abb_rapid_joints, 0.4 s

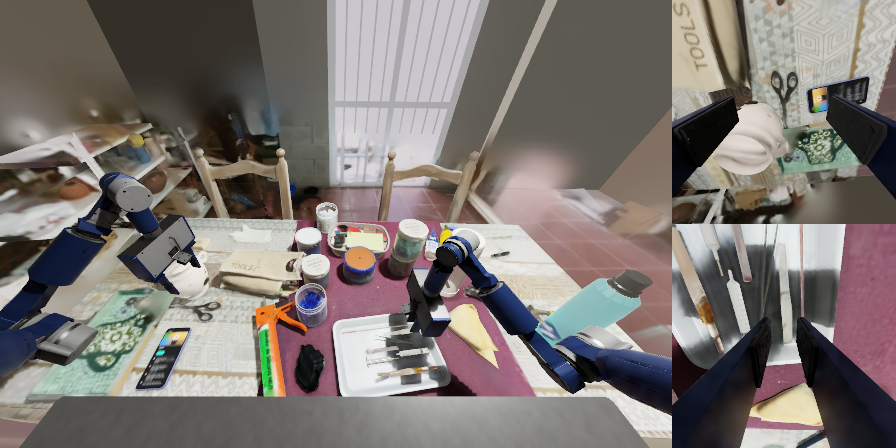R joints -59 72 59 -99 35 115 -54, 433 -240 67, -1 2 -100, 100 3 -1, 23. L joints -130 -62 117 -102 -46 121 64, 508 441 197, 1 0 -100, -99 16 -1, 86. Torso joints 554. Base. Camera 115 1 719, 78 0 -63, 0 -100 1
T_ROB_R: MoveAbsJ [-58.9,72.0,58.6,-99.4,34.9,115.5,-54.1], vmax, fine, tool0;
T_ROB_R: g_MoveTo 23.0;
T_ROB_L: MoveAbsJ [-129.6,-62.2,117.3,-101.7,-45.9,121.5,63.6], vmax, fine, tool0;
T_ROB_L: g_MoveTo 86.0;
Set_torso [554.0];
Set_base [0.0,0.0,0.0];

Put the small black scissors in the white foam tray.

T_ROB_R: MoveAbsJ [-64.5,61.3,77.0,-114.0,42.9,127.9,-36.6], vmax, fine, tool0;
T_ROB_R: g_MoveTo 22.7;
